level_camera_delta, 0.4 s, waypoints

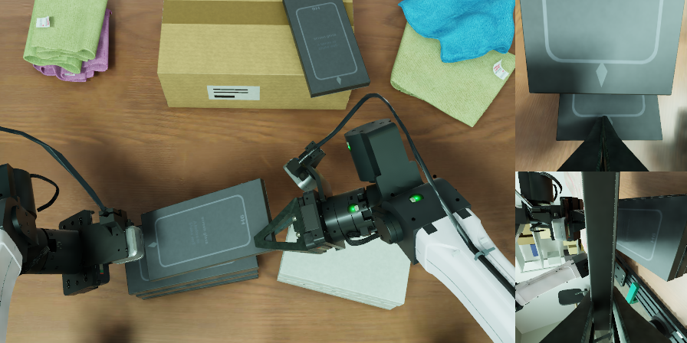R 11 698 164, -90 40 -16, 39 92 11, 12. L -189 781 160, 61 78 13, 18 1 -98, 0. Camera 904, 0 94 35, 100 0 0

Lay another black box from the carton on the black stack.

R491512501497500496488 L499504497497501501500
